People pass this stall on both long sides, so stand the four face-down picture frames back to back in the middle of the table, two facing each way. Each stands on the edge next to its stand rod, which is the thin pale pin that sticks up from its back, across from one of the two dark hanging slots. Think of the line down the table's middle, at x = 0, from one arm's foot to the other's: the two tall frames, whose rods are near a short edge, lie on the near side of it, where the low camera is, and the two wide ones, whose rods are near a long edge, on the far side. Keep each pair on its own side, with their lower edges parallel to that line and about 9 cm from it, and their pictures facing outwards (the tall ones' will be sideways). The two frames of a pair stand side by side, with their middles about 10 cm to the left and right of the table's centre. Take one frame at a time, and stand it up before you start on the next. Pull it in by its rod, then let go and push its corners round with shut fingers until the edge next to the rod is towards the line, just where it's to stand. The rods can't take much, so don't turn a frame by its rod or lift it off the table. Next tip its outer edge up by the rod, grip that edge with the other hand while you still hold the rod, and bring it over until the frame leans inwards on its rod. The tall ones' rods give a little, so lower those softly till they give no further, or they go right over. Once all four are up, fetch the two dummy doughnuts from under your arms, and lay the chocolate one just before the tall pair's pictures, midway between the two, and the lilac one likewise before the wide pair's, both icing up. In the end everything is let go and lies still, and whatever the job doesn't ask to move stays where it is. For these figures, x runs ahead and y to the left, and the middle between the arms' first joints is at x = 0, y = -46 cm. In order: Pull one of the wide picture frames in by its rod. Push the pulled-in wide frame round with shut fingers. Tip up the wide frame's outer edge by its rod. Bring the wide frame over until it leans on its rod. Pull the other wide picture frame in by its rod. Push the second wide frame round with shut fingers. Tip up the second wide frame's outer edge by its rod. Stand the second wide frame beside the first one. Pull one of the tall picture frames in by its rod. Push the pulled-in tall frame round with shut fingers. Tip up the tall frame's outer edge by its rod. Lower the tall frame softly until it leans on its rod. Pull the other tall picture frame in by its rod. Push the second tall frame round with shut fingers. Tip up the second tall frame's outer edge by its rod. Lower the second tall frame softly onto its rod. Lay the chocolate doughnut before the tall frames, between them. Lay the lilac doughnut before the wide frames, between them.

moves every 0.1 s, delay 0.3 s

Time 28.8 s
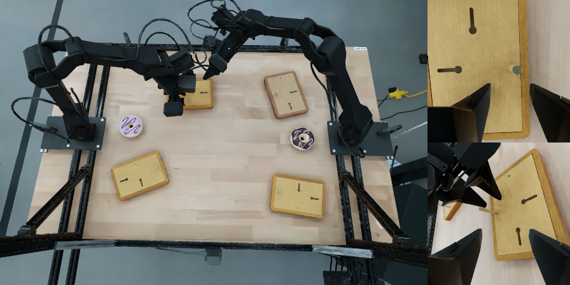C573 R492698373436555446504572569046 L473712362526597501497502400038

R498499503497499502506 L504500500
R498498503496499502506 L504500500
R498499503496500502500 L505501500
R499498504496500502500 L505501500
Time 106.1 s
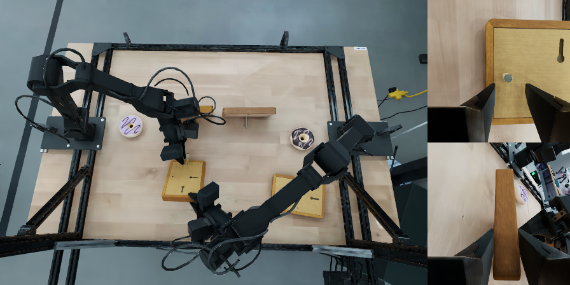C573 R483697270430545556498421562021 L473711303524573436496434425029

R501493507492500500490 L487494500
R500491511490500500490 L487494499501500500500
R501491511490500500490 L487494498
R501492511490499500490 L487495498502500500500
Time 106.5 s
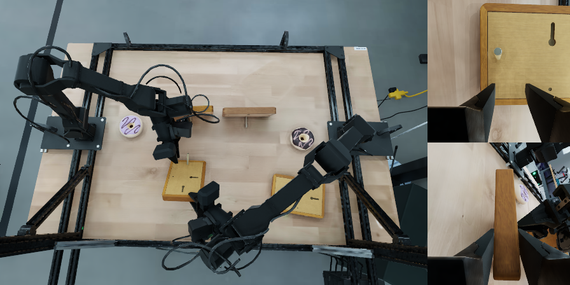C573 R483695271430548553498424565021 L468709303524573436497434425029

R501493511490500501490 L488494498
R500493511490500501490 L487495497503500499500
R500493512490500500490 L487496497503500499500
R500494512490500500490 L487497497503500499500
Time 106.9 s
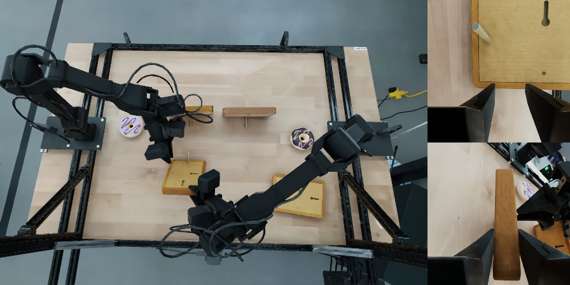C573 R483691275430554546499434575021 L463706302524574437496436423029

R501494512490499500490 L488496497503499499500
R501495512490499500490 L487497496503499500500
R501494513490500500490 L487496496503499500500
R501495512490500500490 L487496496504500500500
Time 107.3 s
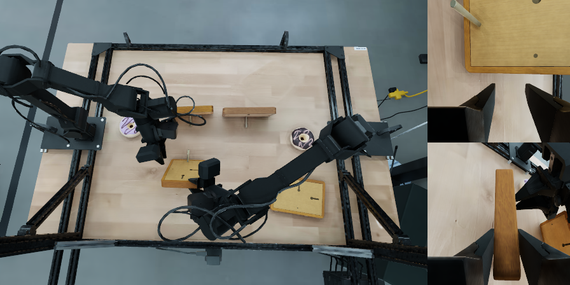C573 R483688279430560538499446584021 L458705301526576440495439421029

R501495513490500501490 L487496496504500499500
R501496512490500501490 L487496496503500499500
R501497513491500500490 L488496496503499499500
R501497513491499500490 L488495495504499499500
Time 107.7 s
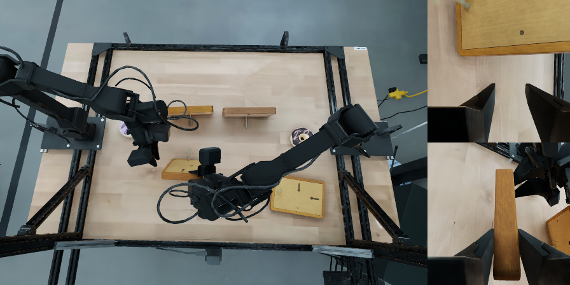C573 R483685284429564529500458591021 L453703299526579444495443418029

R501497513490499500490 L489494494504499499500
R501498513490500500490 L490493494504500500500
R501498513490500500490 L492492494504499500500
R501499513491499500490 L494490492504499499500
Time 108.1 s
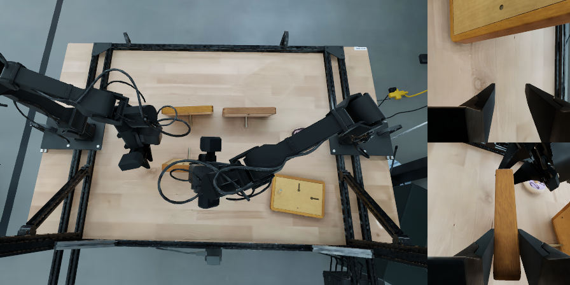C573 R484683289429567520500471596021 L448701297527581448495447415029

R501500514491500500490 L496489492504499499500
R501500514490500500490 L497488492504500499500
R501500514490500501490 L498488492504500498500
R501501514490500501490 L499489492504500499505
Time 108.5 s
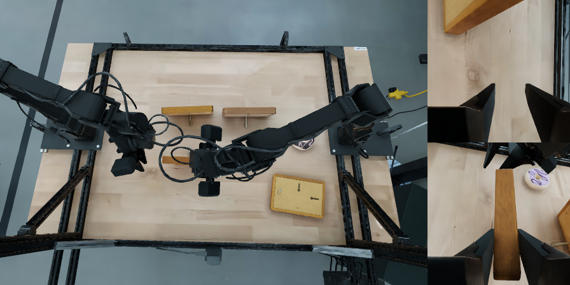C573 R484682294429569511500484599021 L445697294528584453496452412029

R501500513491500500490 L500489492504499499505
R501501513491500500490 L501488492504499499500
R501500513490499500490 L500489492504499499500
R501502514490499500490 L500488492504499499500
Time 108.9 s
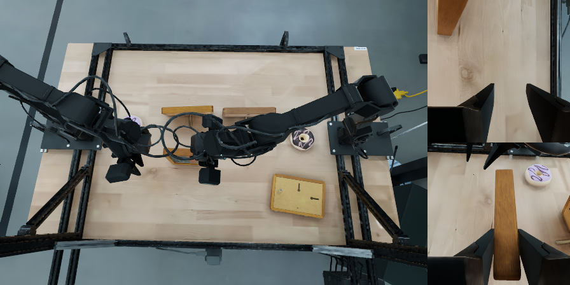C573 R484681300428569502501498600021 L444693291529586457495457410033

R500502514490500500490 L500488492504500500500
R501502514491500500490 L500488492504500500500
R501503513491500500490 L500489492504499499500
R501503512491499500490 L499488491504499499505
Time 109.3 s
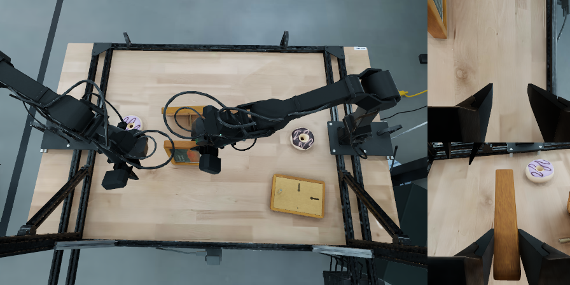C573 R484681305428569492501512599021 L444688288530588463495462407034

R501504513491500500490 L500489493504499499505
R501505510492500500490 L500488492504500499500
R501503509494500500490 L500488492504500499500
R501503508494500500490 L500492495
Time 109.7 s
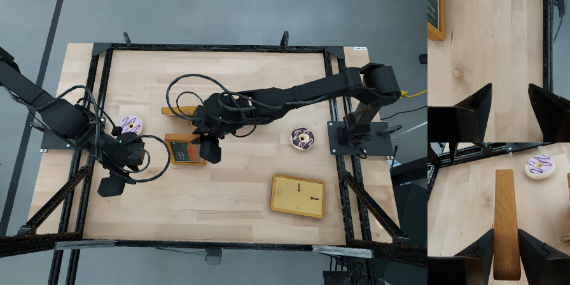C573 R484681310427566483500525597021 L444684285531590468495468405038

R501503507494500500490 L500498499
R501504508494500500490
R501503508495499500490
R501504508495499500490
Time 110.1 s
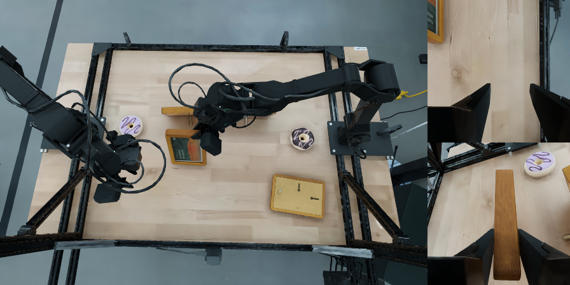C573 R485682314427564477501534594021 L444681283532590471495471404038

R500504508494500500490
R501503508494501500490
R501504507494500500490
R500502505497500500490
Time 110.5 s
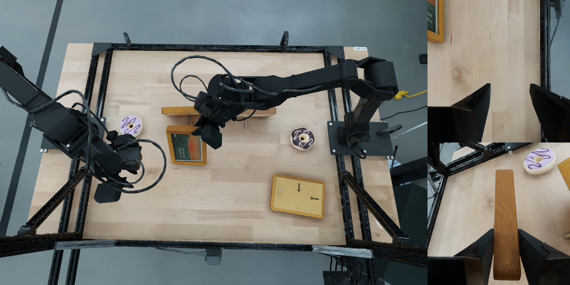C573 R485683317427562472500541591021 L444681283532590471495471404038

R500502502
hold
R501502501
R500501501500500500517
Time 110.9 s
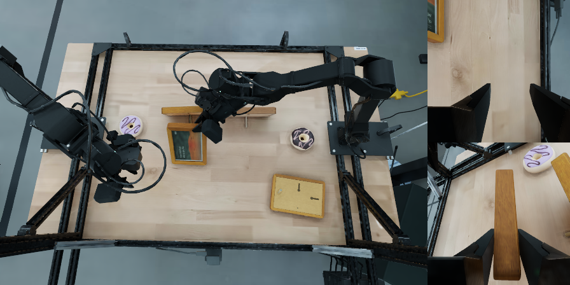C573 R485683318426560469500546589021 L444681283532590471495471404038

R500502501500500499517
R500501501500500500515
hold
hold
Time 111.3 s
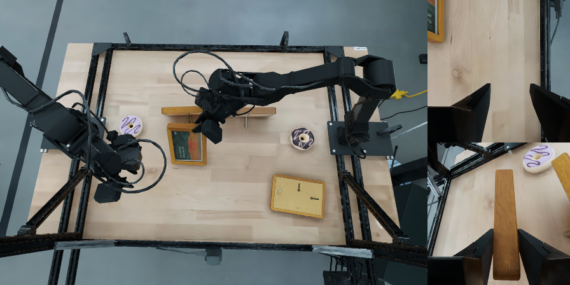C573 R485684318427561469501546589034 L444681283532590471495471404038

hold
hold
R502495501
R502490502
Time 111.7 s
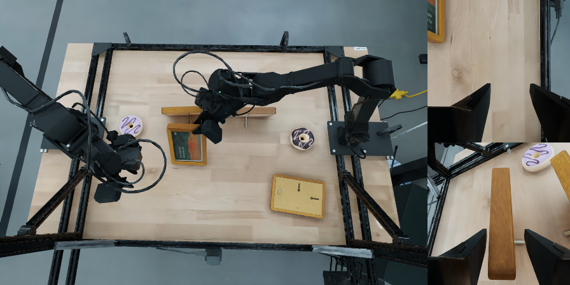C573 R485684319427561469501546589037 L444681283532590471495471404038

R502492502
R502493503
R502492503
R502492503
R501493502
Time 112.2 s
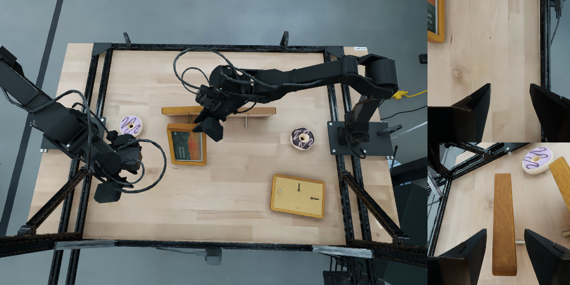C573 R486681319427561469501546589037 L444681283532590471495471404038

R502493502
R502493502
R501494502
R501494501500500500505
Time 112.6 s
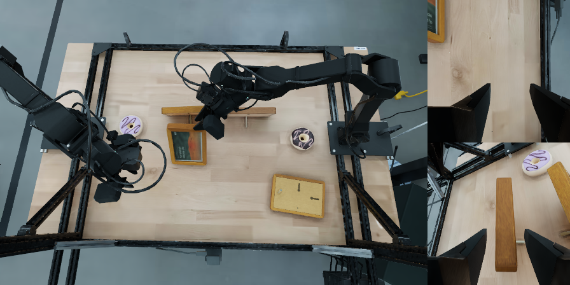C573 R486678320427560469501546589037 L444681283532590471495471404038

R501495502500500500505
R501496502
R501496502
R502496501
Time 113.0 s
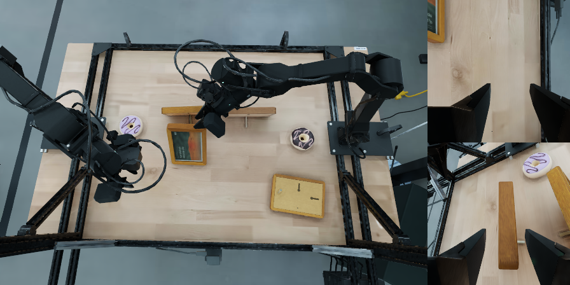C573 R487676320427561469501546589040 L444681283532590471495471404038

R501496501
R501496501
R500496502
R500495501
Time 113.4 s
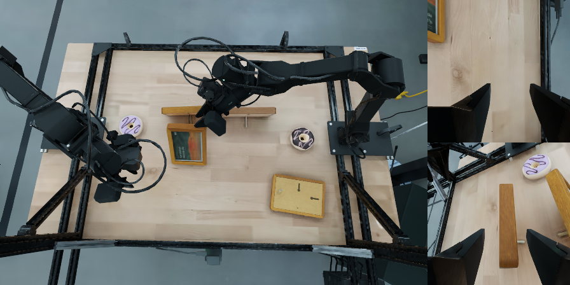C573 R487674321427560469500546589041 L444681283532590471495471404038

R501495501
R501494502
R501496501
R500497501
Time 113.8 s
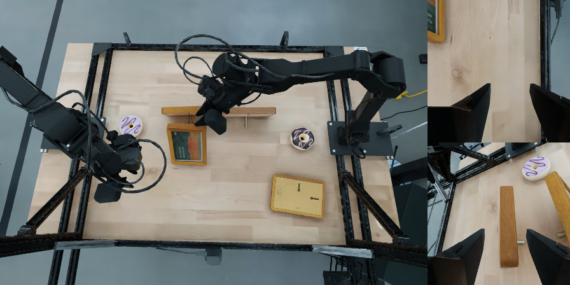C573 R488673321427560469500546589041 L444681283532590471495471404038

hold
hold
hold
hold
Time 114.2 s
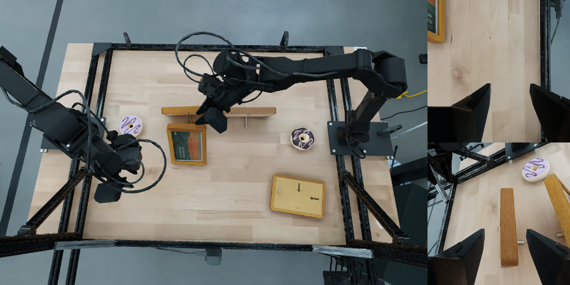C573 R488671322427560469501547589041 L444681283532590471495471404038

R503502495501499499500
R510504479501497497500
R522509458502495494500
R535515441502492491500
R548517431504489490500
R562521428506487488500
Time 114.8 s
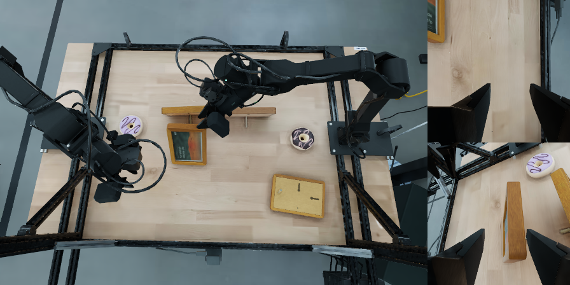C573 R492673314430564466498545589041 L444681283532590471495471404038

R575523431509486488500
R584525440511485489500
R589527452512484490500
R589526467513484492500
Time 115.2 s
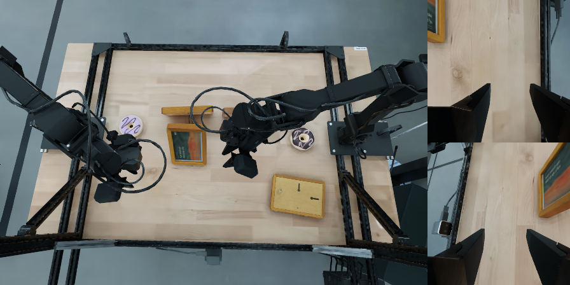C573 R516680285448576462489538592041 L444681283532590471495471404038

R585525480514484494500
R576523491513485497500
R564521501512487499500
R550517506511489500500
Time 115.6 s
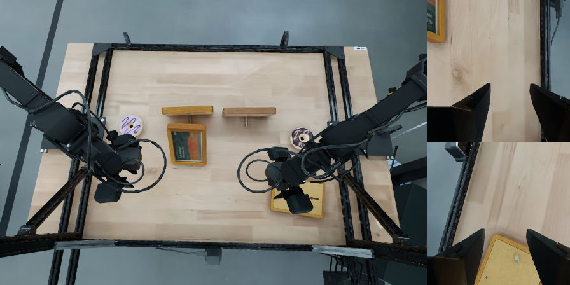C573 R552690270465588467470524593041 L444681283532590471495471404038

R535512507508492500500
R520507505504495500500
R508503503
hold
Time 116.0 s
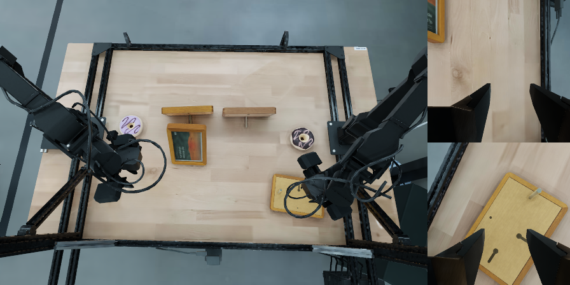C573 R574697271471592475455510589041 L444681283532590471495471404038

hold
hold
hold
hold
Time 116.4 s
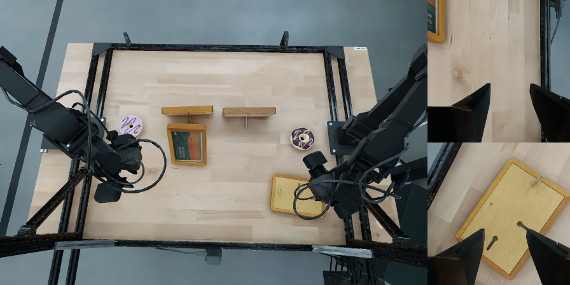C573 R576697272472593475454510588041 L444681283532590471495471404038

R495503501
R490506503
R488507503
R489506503501500500500
R489506503
R488506503
R488506503500501501495
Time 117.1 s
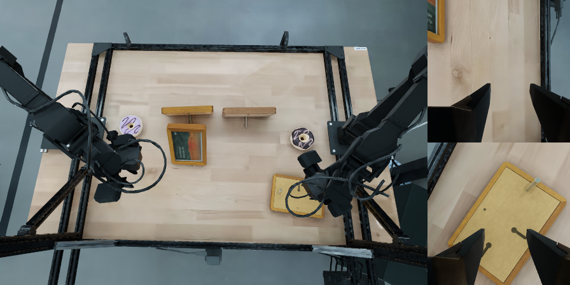C573 R572700273472593476455509589041 L444681283532590471495471404038

R489507504500501500495
R489506503500500500495
R488506503
R488507503
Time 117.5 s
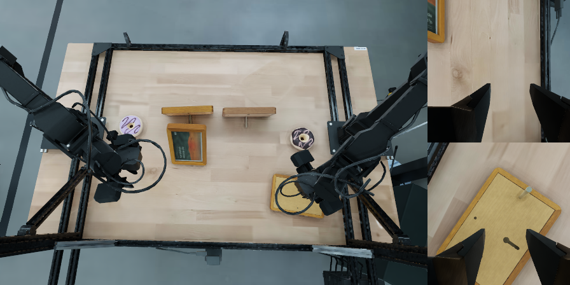C573 R567702275471593476456509589037 L444681283532590471495471404038

R489506503
R494504502
R494504500
R493506500
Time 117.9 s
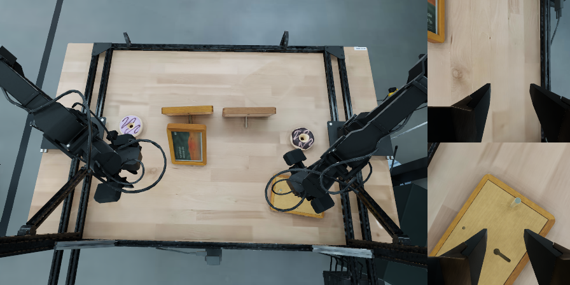C573 R562705276471593476455509589036 L444681283532590471495471404038

R493505500
R495505499
R495505498
R495505498
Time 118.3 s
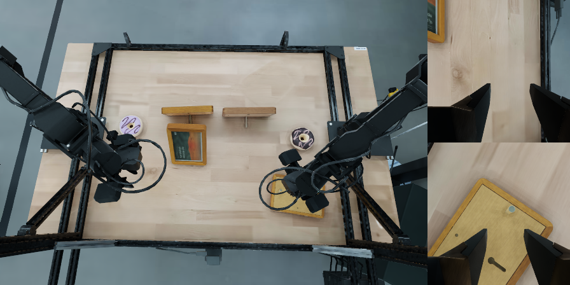C573 R560707276471593476455509589036 L444681283532590471495471404038

R495504498
R496504498
R497503498
R497503498
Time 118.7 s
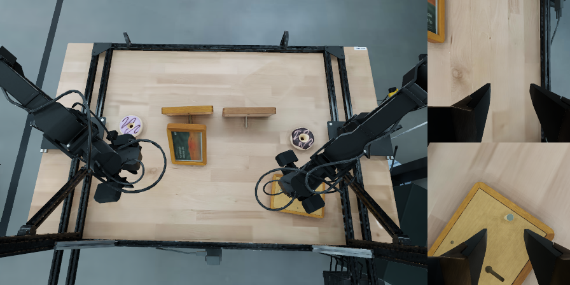C573 R558709276471593476455509589036 L444681283532590471495471404038

R497503498
R497502498
R497502498
R497502498
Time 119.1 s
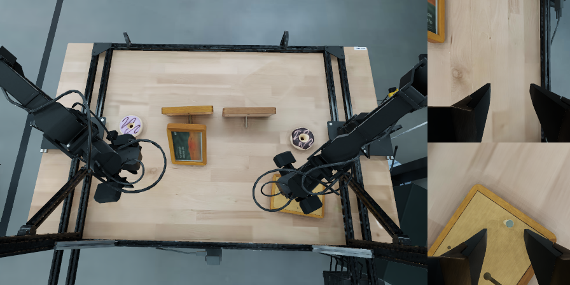C573 R557710275471593476455509589036 L444681283532590471495471404038

R497503498
R497503498
R497503498
R497503498
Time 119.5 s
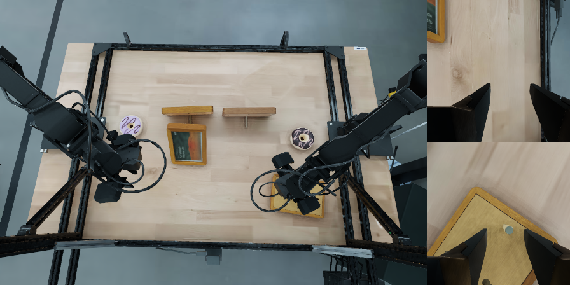C573 R556712275471593476455509589036 L444681283532590471495471404038

R497503498
R497501499
hold
hold
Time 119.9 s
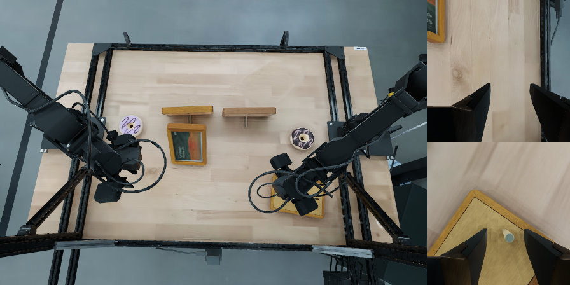C573 R555713274471593476455509589036 L444681283532590471495471404038

hold
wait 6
R501500500500501500482
R501500501500501500482
R501501501500500500471
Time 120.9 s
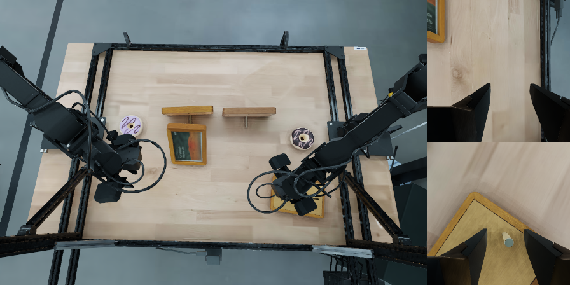C573 R555713274471593476455509589036 L444681283532590471495471404038

R500500501500500500480
R500500501500500500491
R500500500500500501495
R501500500500500500495
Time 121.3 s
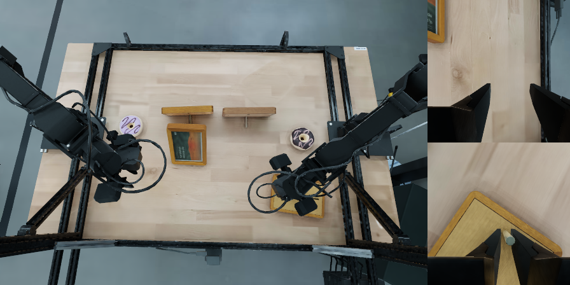C573 R555713274471593476455509589006 L444681283532590471495471404038

R500500500500500500495
hold
hold
R495500501
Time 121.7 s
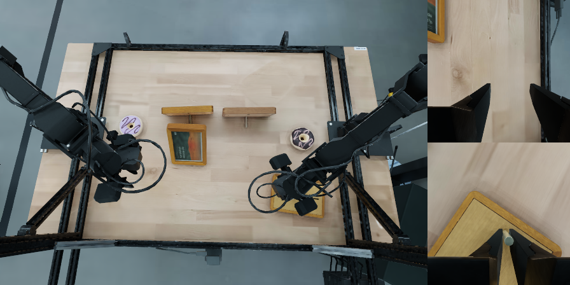C573 R555713274471593476455509589006 L444681283532590471495471404038

R489500501
R485500502
R485499501
R485500501
